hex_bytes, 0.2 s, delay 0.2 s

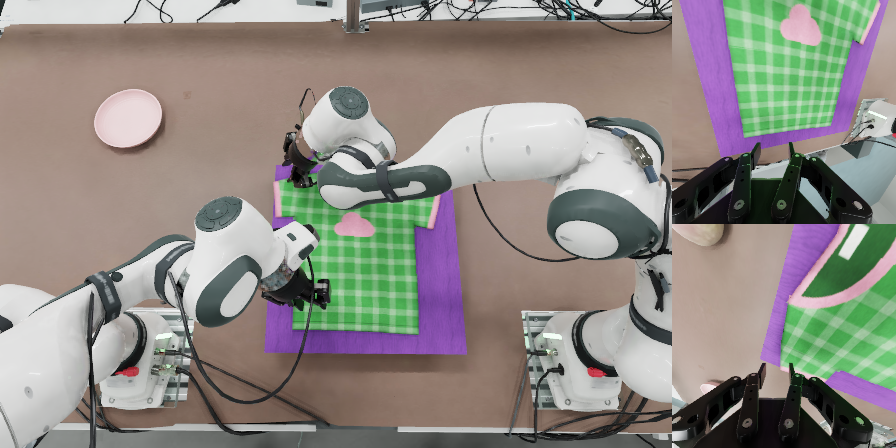R -134 914 443, -41 91 8, 28 20 -94, 41. L -65 842 104, 32 92 -23, 95 -32 1, 49. Camera 1042, -2 95 32, 100 2 0

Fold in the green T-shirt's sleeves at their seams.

7F37FA7DF8008008008BA7FB80C7F27F98017FC742
